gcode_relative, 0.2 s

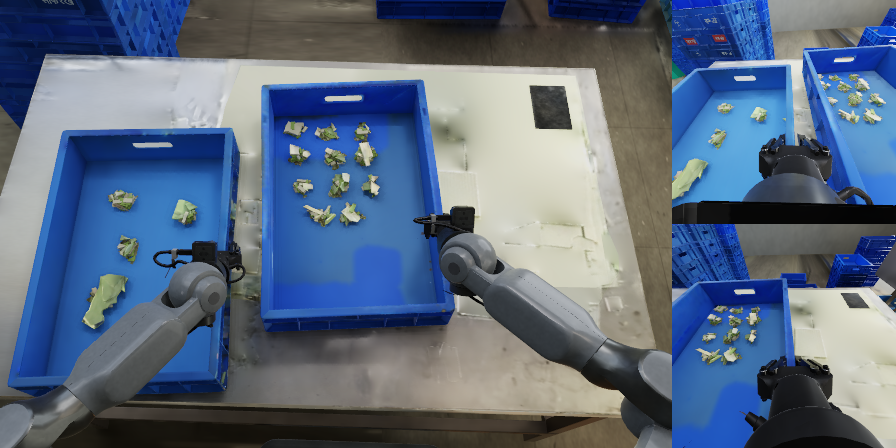R 707 -160 82, 67 5 -74, 6 -100 -1, 19. L 621 304 80, 67 5 -74, 5 -100 -2, 29. Camera 110 47 1243, 44 1 -90, 3 -100 0

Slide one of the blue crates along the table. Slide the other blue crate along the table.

T1 G91 G1 X-13.7 Y-25.1 Z0.8 A0.0 B0.9 C-0.4 S13.7
T2 G91 G1 X-0.2 Y-25.8 Z0.0 A-0.2 B0.0 C0.0 S27.9
